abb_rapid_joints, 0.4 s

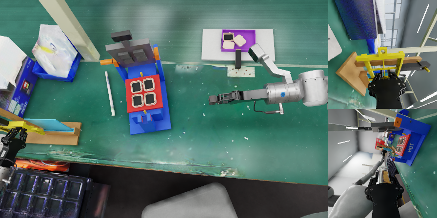R joints 8 76 -33 -93 111 45 52, 371 -205 221, 26 96 -6, 22 -12 -97, 38. L joints -31 49 42 -34 -117 51 -53, 543 418 117, 81 -59 1, -1 0 100, 18. Camera 142 -60 857, 37 0 -93, -31 -94 -12
T_ROB_R: MoveAbsJ [8.3,76.0,-33.1,-92.7,110.9,45.3,52.4], vmax, fine, tool0;
T_ROB_R: g_MoveTo 37.5;
T_ROB_L: MoveAbsJ [-30.8,49.1,41.7,-33.8,-117.1,50.8,-52.5], vmax, fine, tool0;
T_ROB_L: g_MoveTo 17.8;

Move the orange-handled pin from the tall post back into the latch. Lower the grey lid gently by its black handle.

T_ROB_R: MoveAbsJ [23.1,67.0,-31.2,-92.1,93.2,43.2,51.0], vmax, fine, tool0;
T_ROB_R: g_MoveTo 38.5;
T_ROB_L: MoveAbsJ [-22.9,54.9,40.6,-40.9,-119.2,48.6,-55.6], vmax, fine, tool0;
T_ROB_L: g_MoveTo 23.4;
